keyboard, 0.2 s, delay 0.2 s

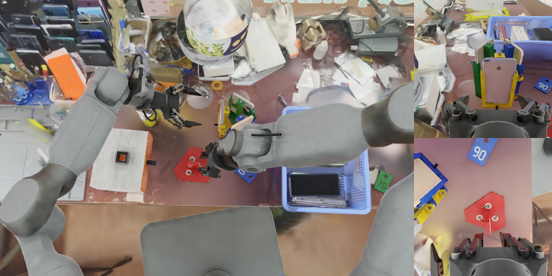R -18 1113 207, -39 92 8, -17 1 -99, 32. L -20 1108 365, 81 59 1, 1 0 -100, 89. Camera 1228, 0 97 25, 100 0 0

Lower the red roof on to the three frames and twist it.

R> a4 f1 w2 q1 x1 L> r1
